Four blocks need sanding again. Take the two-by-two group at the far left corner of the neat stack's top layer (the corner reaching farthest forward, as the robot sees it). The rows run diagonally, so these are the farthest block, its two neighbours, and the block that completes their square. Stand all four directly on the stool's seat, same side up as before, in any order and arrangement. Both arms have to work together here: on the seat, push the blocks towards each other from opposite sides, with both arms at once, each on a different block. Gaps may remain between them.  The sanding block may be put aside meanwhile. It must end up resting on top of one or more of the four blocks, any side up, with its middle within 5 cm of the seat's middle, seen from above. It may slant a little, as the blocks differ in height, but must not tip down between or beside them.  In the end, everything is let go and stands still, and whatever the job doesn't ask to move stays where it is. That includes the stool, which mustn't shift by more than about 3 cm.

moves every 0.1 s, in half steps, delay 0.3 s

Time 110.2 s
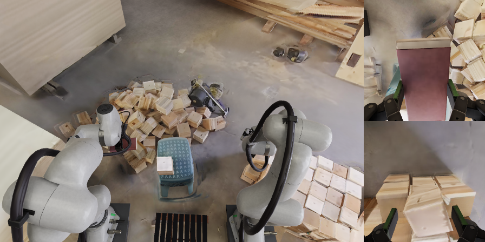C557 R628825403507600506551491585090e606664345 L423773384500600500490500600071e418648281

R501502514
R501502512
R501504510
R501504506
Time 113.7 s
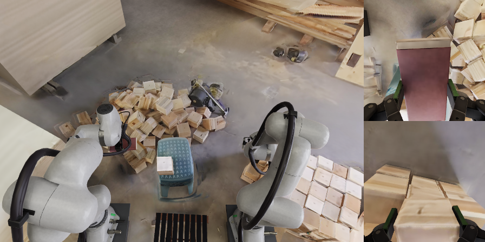C557 R633840400505600504526495597090e614676354 L423773384500600500490500600071e418648281

R517486492498494500500
R519486494498494500500
R519486494498494500500
R513488493
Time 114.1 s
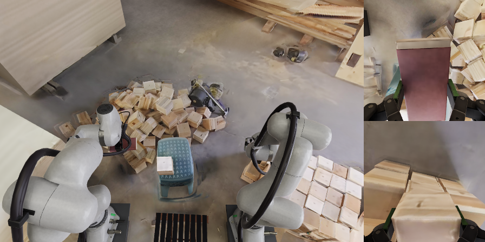C557 R636840399505600504525495597090e616676353 L423773384500600500490500600071e418648281

R507488493
R501490492
R499490492
R499490492
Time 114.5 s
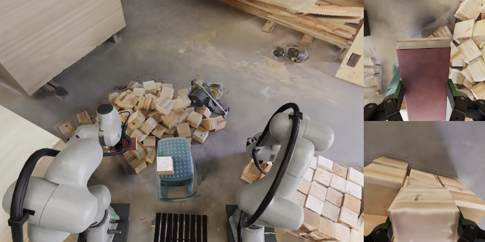C557 R638839399505600505525494597090e618676353 L423773384500600500490500600071e418648281

R499490492
R501490492
R501488494
R500488498
